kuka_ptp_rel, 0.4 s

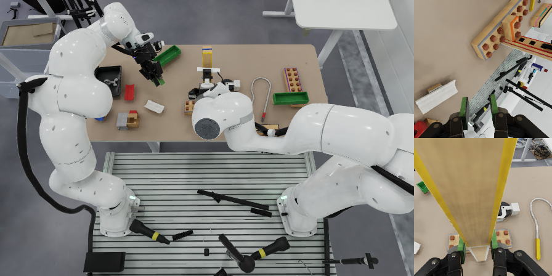R joints 44 -17 17 -136 -62 132 102, 379 3 253, 82 1 -57, 1 -100 0, 32. L joints -15 20 11 -98 -33 82 32, 486 222 143, -54 -47 -70, -27 -69 67, 30. Camera -192 -1 1043, 41 1 -91, 0 -100 -1

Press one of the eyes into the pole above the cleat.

R: PTP_REL {A1 0.05, A2 -0.18, A3 -0.07, A4 -0.16, A5 0.09, A6 0.01, A7 -0.09}
R: GRIP(0.0)
L: PTP_REL {A1 -1.37, A2 -6.71, A3 2.30, A4 -7.73, A5 5.84, A6 9.02, A7 -4.36}
L: GRIP(30.1)
